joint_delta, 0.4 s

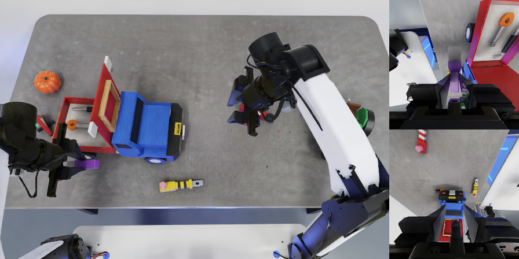R joints 23 100 109 -83 -22 119, 318 -101 241, 5 43 -90, -100 6 -3, 40. L joints 8 71 68 -82 22 -79, 209 265 179, 9 -37 -93, 99 -3 11, 20. Camera 9 -5 835, 41 -1 -91, -1 -100 1

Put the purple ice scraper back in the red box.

R501503502494508504499 L446635585547371461480
